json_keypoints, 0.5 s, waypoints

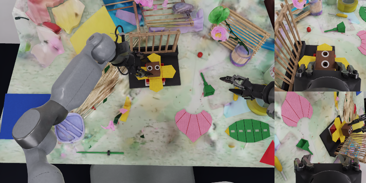R 453 -335 180, 47 54 -70, 41 58 71, 77. L 571 -66 116, -1 -64 -76, -100 1 1, 52. Camera 124 37 1326, 28 -3 -96, -11 -99 0
{"right": {"points": [397.1, -399.7, 264.9, 433.1, -363.4, 146.0, 472.7, -307.3, 214.9]}, "left": {"points": [572.6, 11.6, 207.8, 534.9, -65.4, 116.4, 606.8, -66.1, 115.7]}}

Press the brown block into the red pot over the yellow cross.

{"right": {"points": [397.3, -399.9, 264.4, 433.2, -363.7, 145.2, 473.2, -307.3, 214.6]}, "left": {"points": [575.1, -0.5, 206.8, 542.9, -76.4, 114.9, 601.2, -78.8, 114.9]}}
